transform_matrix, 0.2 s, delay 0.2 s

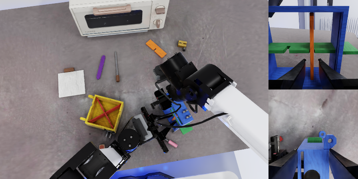R 343 -133 145, 25 8 -97, 32 -95 1, 46. L 278 -142 68, 33 -94 0, -94 -33 0, 20. Camera 153 10 764, 34 -4 -94, -14 -99 0
right matrix: 0.912 0.324 0.250 0.343 0.316 -0.946 0.076 -0.133 0.261 0.010 -0.965 0.145; gripper: 0.046
left matrix: 0.001 -0.943 0.332 0.278 0.001 -0.332 -0.943 -0.142 1.000 0.001 0.000 0.068; gripper: 0.020

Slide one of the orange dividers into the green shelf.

right matrix: 0.912 0.332 0.240 0.342 0.323 -0.943 0.077 -0.132 0.252 0.007 -0.968 0.146; gripper: 0.064
left matrix: 0.001 -0.943 0.334 0.272 0.000 -0.334 -0.943 -0.125 1.000 0.001 0.000 0.068; gripper: 0.021
